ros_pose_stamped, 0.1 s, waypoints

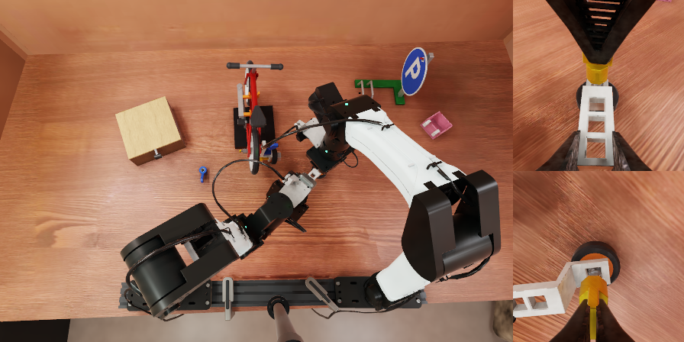R 313 -139 82, -1 0 -100, 60 -80 -1, 6. L 264 -88 61, 65 -65 -40, -71 -71 0, 22. Camera 60 23 786, 32 2 -95, -1 -100 -2
right_pose: {position: {x: 0.3131, y: -0.1386, z: 0.0816}, orientation: {x: -0.948, y: -0.318, z: 0.003, w: 0.002}}
right_gripper: {position: 0.0059}
left_pose: {position: {x: 0.2637, y: -0.0883, z: 0.0605}, orientation: {x: 0.774, y: -0.320, z: 0.504, w: 0.210}}
left_gripper: {position: 0.0217}

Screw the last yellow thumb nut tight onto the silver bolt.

right_pose: {position: {x: 0.3133, y: -0.1404, z: 0.0765}, orientation: {x: -0.948, y: -0.317, z: 0.002, w: -0.004}}
right_gripper: {position: 0.0010}
left_pose: {position: {x: 0.2633, y: -0.0880, z: 0.0602}, orientation: {x: 0.774, y: -0.320, z: 0.503, w: 0.212}}
left_gripper: {position: 0.0161}
